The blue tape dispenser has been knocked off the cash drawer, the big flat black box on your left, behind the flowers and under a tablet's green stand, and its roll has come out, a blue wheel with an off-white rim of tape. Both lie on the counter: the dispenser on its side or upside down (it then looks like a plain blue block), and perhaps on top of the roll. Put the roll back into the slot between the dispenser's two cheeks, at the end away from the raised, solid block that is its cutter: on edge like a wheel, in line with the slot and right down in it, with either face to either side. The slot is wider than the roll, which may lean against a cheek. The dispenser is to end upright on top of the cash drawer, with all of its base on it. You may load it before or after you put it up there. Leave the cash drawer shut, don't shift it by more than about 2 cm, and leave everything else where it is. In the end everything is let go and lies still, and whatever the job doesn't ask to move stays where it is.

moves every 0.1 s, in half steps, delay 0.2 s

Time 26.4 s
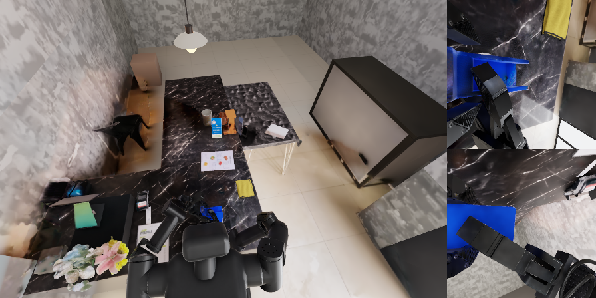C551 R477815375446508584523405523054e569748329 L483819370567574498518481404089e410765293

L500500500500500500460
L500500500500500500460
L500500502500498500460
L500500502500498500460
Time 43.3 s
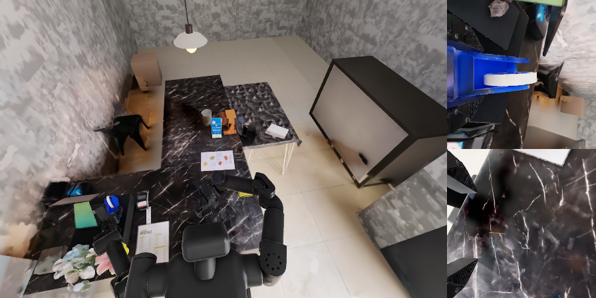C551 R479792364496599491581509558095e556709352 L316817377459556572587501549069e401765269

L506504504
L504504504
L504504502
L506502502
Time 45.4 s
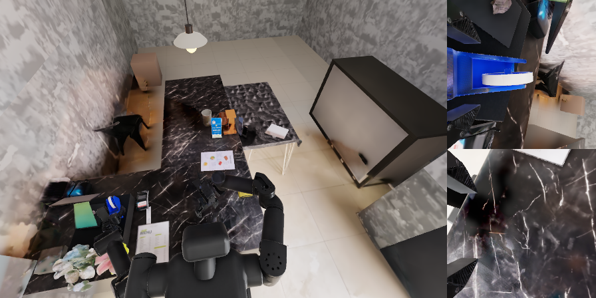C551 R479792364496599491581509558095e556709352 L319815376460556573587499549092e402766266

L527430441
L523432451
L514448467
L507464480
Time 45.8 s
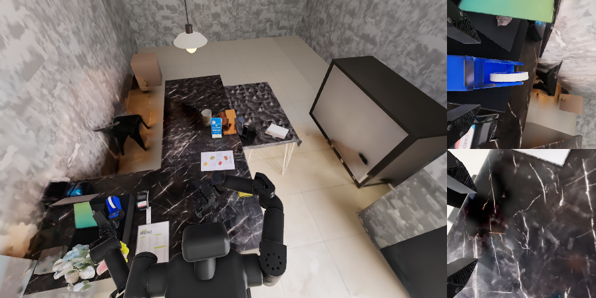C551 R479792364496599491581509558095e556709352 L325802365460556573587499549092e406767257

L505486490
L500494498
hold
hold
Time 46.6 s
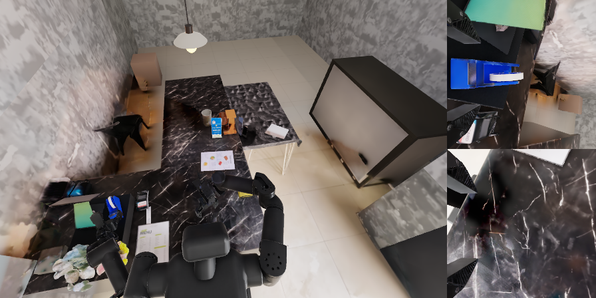C551 R479792364496599491581509558095e556709352 L326798363459556573587500549092e406767254

hold
hold
hold
hold
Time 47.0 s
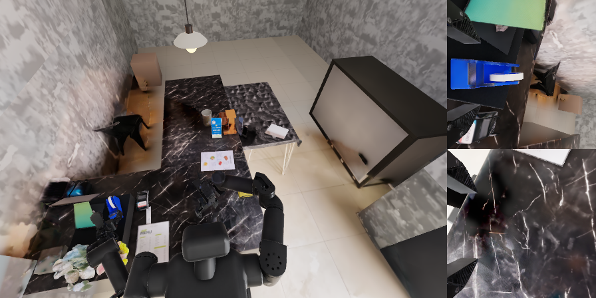C551 R479792364496599491581509558095e556709352 L326798363459556573587500549092e406767254

hold
hold
hold
hold
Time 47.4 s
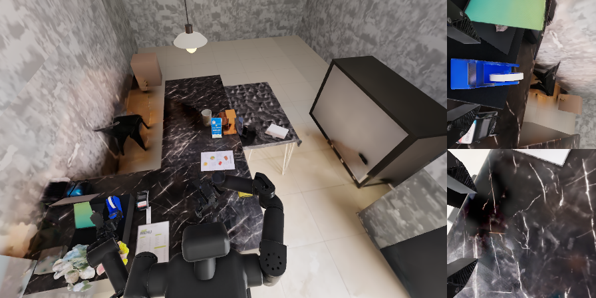C551 R479792364496599491581509558095e556709352 L326798363459556573587500549092e406767254

done
